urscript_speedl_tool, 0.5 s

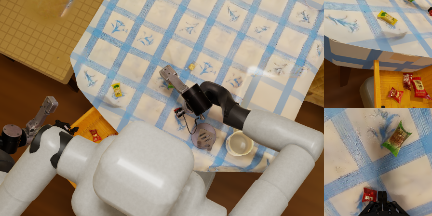R 79 1391 242, -9 99 8, 81 3 59, 1. L -317 1455 181, 65 72 23, 62 -33 -71, 4. Camera 1400, 0 98 17, 100 0 0

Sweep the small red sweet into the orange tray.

speedl(in_tool([0.002, -0.089, 0.003, 0.03, 0.00, 0.60]), a=5) # right
rq_move(248) # right
speedl(in_tool([0.000, 0.000, 0.000, 0.00, 0.00, 0.00]), a=5) # left
rq_move(255) # left
